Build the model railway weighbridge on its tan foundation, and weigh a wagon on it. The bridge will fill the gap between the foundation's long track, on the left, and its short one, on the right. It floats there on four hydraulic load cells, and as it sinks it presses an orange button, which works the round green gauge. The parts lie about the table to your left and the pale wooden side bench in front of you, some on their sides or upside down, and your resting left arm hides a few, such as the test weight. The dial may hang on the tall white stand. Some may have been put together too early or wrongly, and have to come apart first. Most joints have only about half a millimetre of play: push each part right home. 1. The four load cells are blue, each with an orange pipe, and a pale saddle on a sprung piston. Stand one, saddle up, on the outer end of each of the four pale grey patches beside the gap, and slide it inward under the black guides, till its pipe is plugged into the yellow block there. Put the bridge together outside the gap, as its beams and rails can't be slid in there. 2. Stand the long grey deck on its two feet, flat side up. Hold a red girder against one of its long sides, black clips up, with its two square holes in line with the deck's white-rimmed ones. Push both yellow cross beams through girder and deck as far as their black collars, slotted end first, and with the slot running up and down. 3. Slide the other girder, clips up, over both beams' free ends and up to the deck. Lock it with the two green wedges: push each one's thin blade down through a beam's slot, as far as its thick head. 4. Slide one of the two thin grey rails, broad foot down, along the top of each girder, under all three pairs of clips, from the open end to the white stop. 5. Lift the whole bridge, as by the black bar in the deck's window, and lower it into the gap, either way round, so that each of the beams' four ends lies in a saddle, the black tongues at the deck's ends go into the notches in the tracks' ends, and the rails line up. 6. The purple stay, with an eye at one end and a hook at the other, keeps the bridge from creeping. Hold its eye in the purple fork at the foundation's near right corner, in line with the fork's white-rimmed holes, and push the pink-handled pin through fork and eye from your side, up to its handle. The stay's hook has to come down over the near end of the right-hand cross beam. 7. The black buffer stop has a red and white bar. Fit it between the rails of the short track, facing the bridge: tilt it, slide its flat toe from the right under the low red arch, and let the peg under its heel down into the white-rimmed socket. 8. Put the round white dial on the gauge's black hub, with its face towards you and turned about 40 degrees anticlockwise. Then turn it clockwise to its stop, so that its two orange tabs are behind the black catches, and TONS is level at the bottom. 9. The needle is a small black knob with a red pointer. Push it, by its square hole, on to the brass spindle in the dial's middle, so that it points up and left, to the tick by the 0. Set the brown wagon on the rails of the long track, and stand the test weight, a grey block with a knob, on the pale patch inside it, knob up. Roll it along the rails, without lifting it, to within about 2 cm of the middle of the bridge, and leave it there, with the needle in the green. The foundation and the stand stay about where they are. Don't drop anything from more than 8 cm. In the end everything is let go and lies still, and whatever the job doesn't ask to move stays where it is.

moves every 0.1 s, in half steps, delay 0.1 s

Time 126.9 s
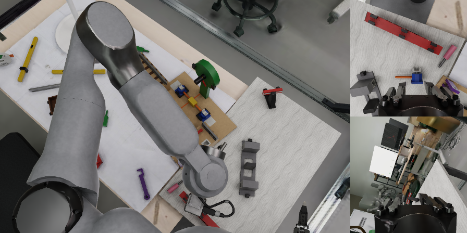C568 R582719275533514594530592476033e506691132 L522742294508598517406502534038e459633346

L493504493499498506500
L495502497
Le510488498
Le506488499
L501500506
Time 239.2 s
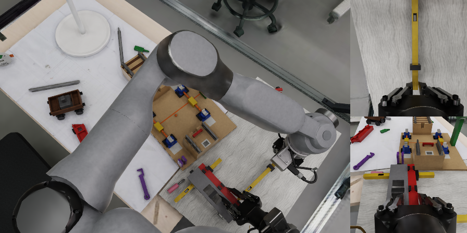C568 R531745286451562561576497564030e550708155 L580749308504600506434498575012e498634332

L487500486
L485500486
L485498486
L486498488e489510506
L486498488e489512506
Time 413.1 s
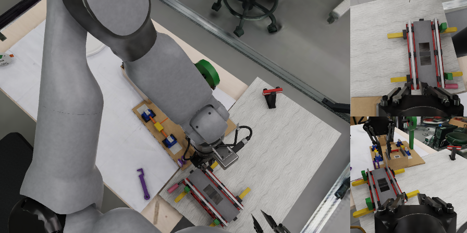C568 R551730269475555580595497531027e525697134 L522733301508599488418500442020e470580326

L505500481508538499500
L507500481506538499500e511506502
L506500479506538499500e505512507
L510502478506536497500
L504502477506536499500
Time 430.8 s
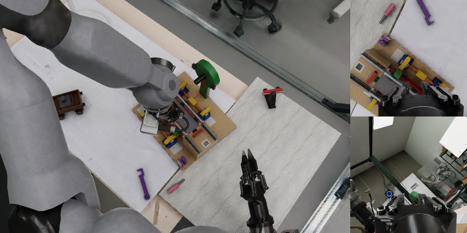C568 R543709309487472595565570530027e521711156 L490730335501599511402499518025e435579327

R460500501473488523500 L486500478491478497500
R461496498475490519500 L486498480491478497500
R463498496472490517500 L486498478491480497500
R462498492470490515500e526484471 L486500480489480496500
R464498492469490511500e540486473 L486500478487478496500
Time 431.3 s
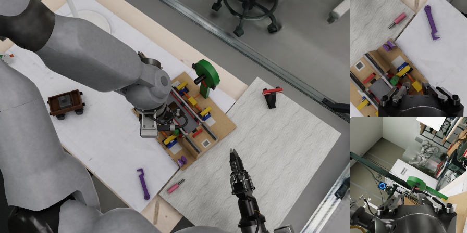C568 R534710310483494598546588514027e523708150 L487730329502600503400502499025e427581326

R458502489467488508500 L486500478487480496500
R460498491468490505500 L488500478487482494500
R461500488468492505500e532498499 L485500474483482495500
R463502488468492503500e545502504 L483500474483484495500
R461508484467490499500 L484500480483484495500
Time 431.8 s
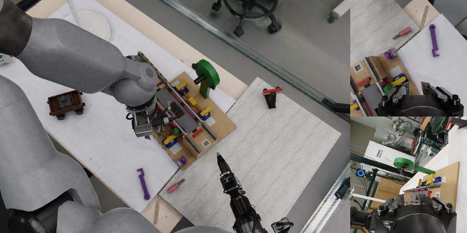C568 R524714307474524594539591487027e529707148 L483730322507599490402505482025e418584325

R461508484467490499500 L486500478481484495500e472508491
R461512486467492497500e541518538 L484502480481488495500e477508494
R461514486469492495500e562516542 L484504480481490495500
R460524480466490494500 L484506478479490495500
R460526482466492494500 L484510478479492495500
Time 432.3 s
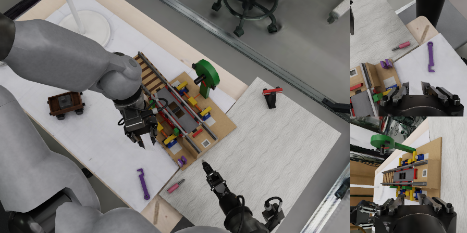C568 R514720302468554578542582461027e538711157 L480730315514595473405505471025e410588323

R461530484468494493500e550516567 L482514479479494495500
R460536482468494493500e564512568 L482516477477494496500
R464552478466492490500 L481526475477496496500
R460552480466494490500 L480534477477500498500
R462550480468496491500e533506574 L482538479479502497500
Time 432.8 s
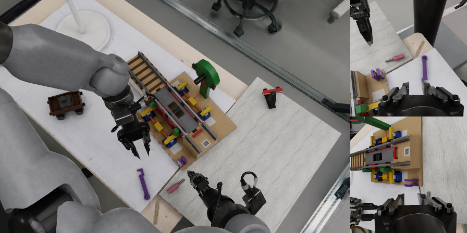C568 R505731295470578555550562440027e546715174 L476734308519587454406503467025e406596325

R467544483474496492500e562496565 L487536484484502499500
R481540485480494489500 L487532486486502500500
R488524492489496496500 L495518495492502499500
R497520494489498496500e566478542 L495516497494500499500
R492522489487498496500e576470552 L497518494494502499500e493532507
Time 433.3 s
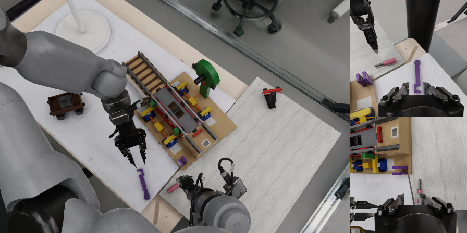C568 R497740292472588539554548431027e557714189 L473741303519580443405500468025e407606331

R497522494491498493500 L495520493494502499500e491534506
R495520495491498495500 L499516496496500499500
R493514495491498497500e541478538 L498512498496500501500
R497512496493500495500e543476537 L498510498496502499500
R501514496495500495500 L500510498e494520503
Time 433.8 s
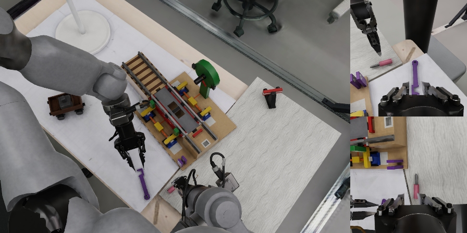C568 R495744290474592531557540428027e569709199 L472745301519577438405499470025e407611332

R499512494495498497500 L498510498498500500500e490522500
R497512494494498499500e530478531 L500510498496500501500
R498508498e543470535 L500508500
R509506503 L500504502e494510499
R504504499 Le489510496
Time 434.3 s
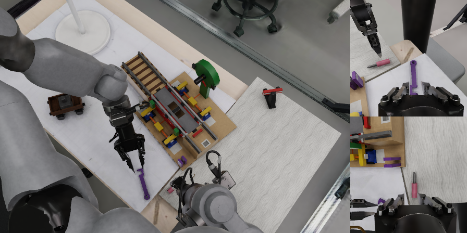C568 R494746289475593527558537427027e575704205 L471747300518575436404498471025e407614333

R502502500 L503500504
R504502499 L501500504
R504502499
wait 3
R500510500490502491495 L504514489
R498518498481502485495 L507526481500502500500
R495512505486498488500e537442597 L502522477
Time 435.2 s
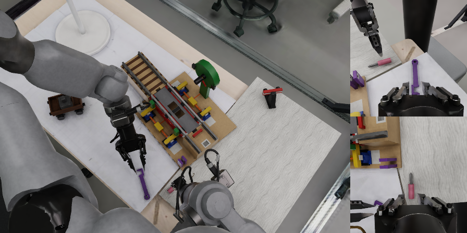C568 R494748288479595522558530424025e577702210 L472748300519575437404499470025e406616333

R506516509492498487500e525450573 L503516481
R499520504490500490500 L505516481e501518504
R497518505490500491500 L503514481e496518503
R499512504495500497500e508470537 L502508487
R499508504e517468528 L503506491
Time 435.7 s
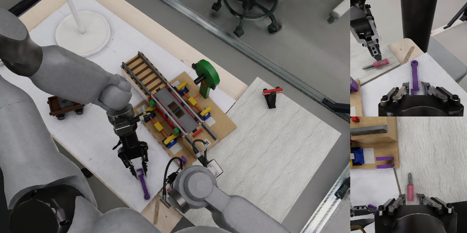C568 R493752289487598513560518422023e581692228 L473753296518575437404499471025e408619335

R500510502 L503508491
R500512502 L500508490
R498512502e512472522 L500508490
R496512501e515464530 L502508489
R503506504 L501506492e494512499
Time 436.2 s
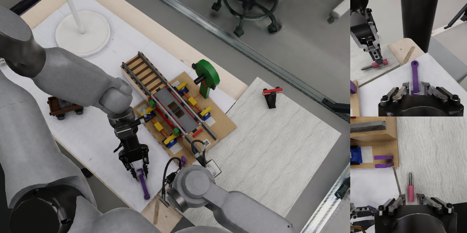C568 R493755289487598512560518422023e584687232 L473755295518575437404499471025e409620336

L499502494e489510496
Re502490512 L501500496
R498500500500500500477e502490512 L501500496500500498476
R500500500500500498477 L499500496500500500476
R498500500500500500487 L499498496498500500486
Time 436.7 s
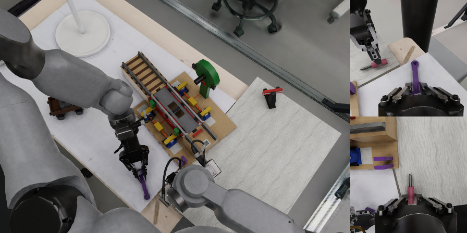C568 R493756290487598512560518422014e585683234 L474755294518575437404499471013e409622336

R498500500500500500487 L500498498498502500490
R500500500500500500487 L500500500500502500490
L500500500500500500490
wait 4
R500488500 L500470500
R500478498 L500440500
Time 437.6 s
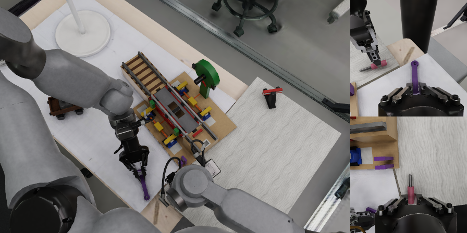C568 R493755290488598512560517422014e585682235 L473754294517575436404498472011e407622335

R498482500e512470520 L506456501
R498484500e512464522 L508458509506496497490
R502482502 L500442514510494498490
R498482500 L508436513511494494490
R496482499 L515436518515492493490
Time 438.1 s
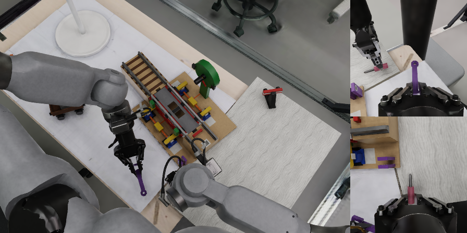C568 R493751289488598512560517422014e587677238 L471741296518578440405498470011e392621323

R495480497 L524430524519490491490e409664359
R495480497e508480511 L490424538522490500490e399692337
R498486498e508480511 L500438524516488497490e396720341
R497486492 L508426535525486492490e397740327
R493482483502498502490 L513416542533484488490e402754318
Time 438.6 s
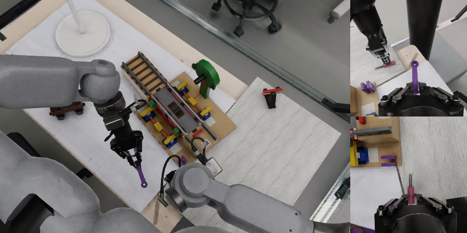C568 R493747289488598513560518422014e588674240 L472730300522583449406504465011e381619311

R493482483 L515422540530484487490e412754328
R495480483502500502490 L522424547537484481490e421766325
R494474479 L529428552543482477490e434768325
R492474479505500503490 L540438554547484468490e448758328
R491476483507500505490 L554448554549486463490e466738337
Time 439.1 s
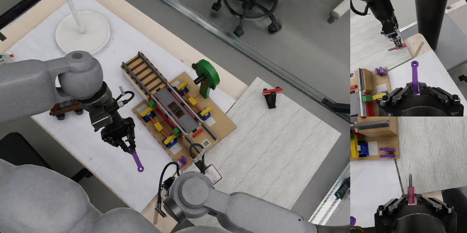C568 R491742283486598514560520423014e590673239 L469720310527591469409514460011e370627292

R487484486507500505490 L571462547549490455490e485704352
R484488489507498507490 L580470541547496453490e501652372
R484494487507498507490 L562482520532502464490
R484494487507500507490 L531496517526504475490
R487498496505500507490 L530502509524506474490
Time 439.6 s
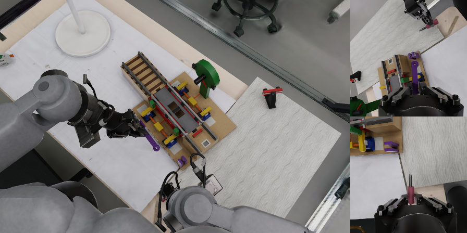C568 R488738281481596521559528425014e591674236 L480713321554584503421552468011e366657262

R491502510505498505490 L534504506524508472490
R496506525505500503490 L534508498519510470490
R500510535505500503490 L534510496517512471490e517526446
R500510538505500503490 L534518494515514471490e515522459
R502512538503502504490 L530530487514516473490
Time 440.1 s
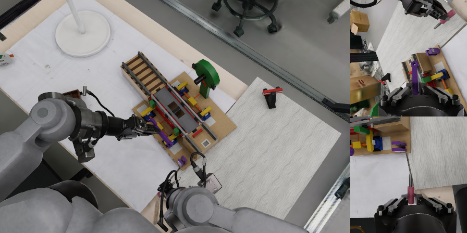C568 R486739286477594525559534427014e592675234 L489713322575565513436576490011e370666245

R504514538503502504490 L530536485513514471490
R506516535 L532538482511516472490e487482520
R508518533502500502490 L524552474508518474490e490494534
R505516530e494516489 L519552479508516478490
R505512519e494518489 L512540486504512485490
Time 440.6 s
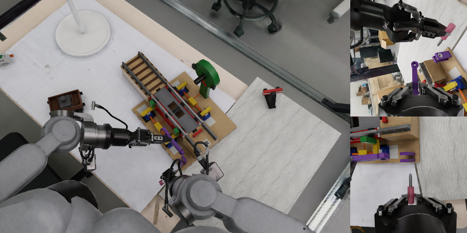C568 R487743295475593528558538428014e591677233 L497721318591542507458590511011e371668246

R504510513 L507530493502508489490e488486549
R502508514 L504530497503506493490e478468563
R500506512502500502490 L499536492500506498490
R499504508 L499528494499504496490
R503504506 L500520500e488474549
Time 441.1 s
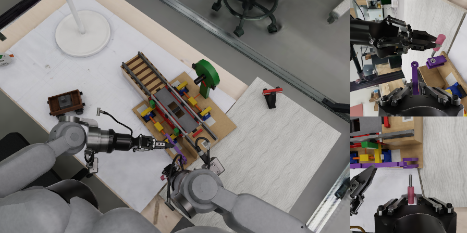C568 R487745298474592529558538428014e590679233 L498728316594534502466593516011e370667255

R503504506 L500516500502502498490e484462562
R501504506 L499518492
R501504506 L499520494500502498490
R499502506 L500514498e497484539
R499500504e497512492 L500512500500502498490e496476545
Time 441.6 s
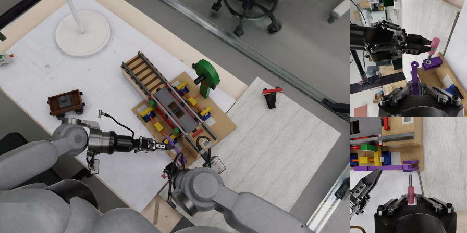C568 R488746300475592529558538428014e590679232 L499731316595531501470594518011e368664264

Re497512492 L499510494
L498506498
hold
hold
L500504500
L500508500502502500490
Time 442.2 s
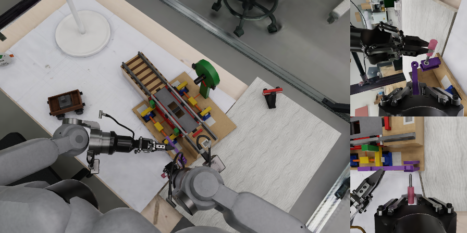C568 R488746300474592529557539428014e589680232 L498733316595530500470594518011e368661269

L498510500
L498510502e500492522
L500508502e500488524
L502504500
L502504502
